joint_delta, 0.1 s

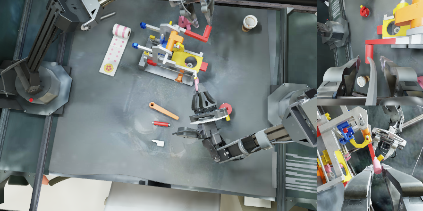R joints 32 25 31 -88 102 78, 14 -88 176, 90 41 16, 2 -40 92, 11. L joints 36 44 -51 -40 84 -38, 218 -85 198, -42 -52 -75, 15 77 -62, 37. Camera -196 22 919, 19 1 -98, 9 -100 1

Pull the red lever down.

R450563383513519489489 L501494504500498500501
